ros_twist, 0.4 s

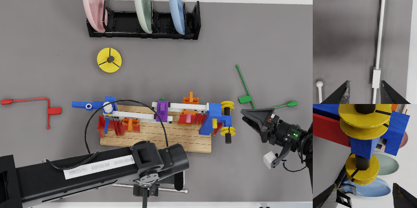R 286 -263 163, 58 76 -31, 1 38 93, 49. L 132 2 71, 6 -2 -100, -100 3 -6, 25. Camera -5 9 853, 42 -4 -91, 0 -100 4

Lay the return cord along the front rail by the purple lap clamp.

right_twist: {linear: {x: 0.000, y: 0.000, z: 0.000}, angular: {x: 0.00, y: 0.00, z: 0.00}}
right_gripper: {position: 0.049}
left_twist: {linear: {x: -0.010, y: 0.019, z: -0.010}, angular: {x: 0.05, y: 0.07, z: -0.10}}
left_gripper: {position: 0.025}
